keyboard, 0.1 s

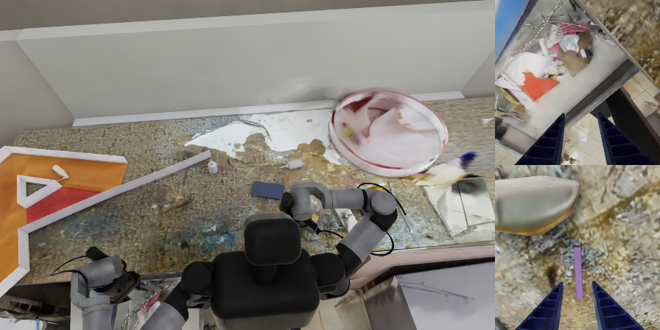R 154 1138 449, 1 100 2, -48 2 -88, 34. L -449 1103 181, 0 100 -1, 65 1 76, 40. Camera 1166, -2 82 57, 100 2 0

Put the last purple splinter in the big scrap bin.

R> f2 x1 L> x1
